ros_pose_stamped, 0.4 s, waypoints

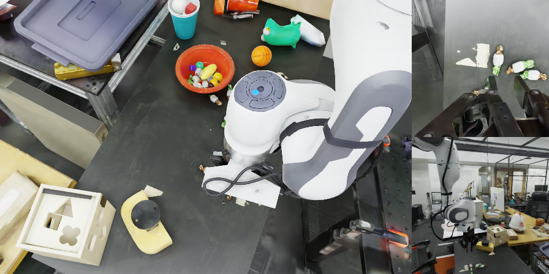R 437 -31 133, -1 0 -100, 97 -23 -1, 26. Camera 503 243 868, 2 -45 -89, -100 -7 1
pose: {position: {x: 0.4368, y: -0.0310, z: 0.1325}, orientation: {x: -0.784, y: -0.621, z: 0.004, w: 0.004}}
gripper: {position: 0.0262}

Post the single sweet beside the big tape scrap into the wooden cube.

pose: {position: {x: 0.4498, y: -0.0139, z: 0.0122}, orientation: {x: -0.813, y: -0.582, z: 0.000, w: 0.000}}
gripper: {position: 0.0263}
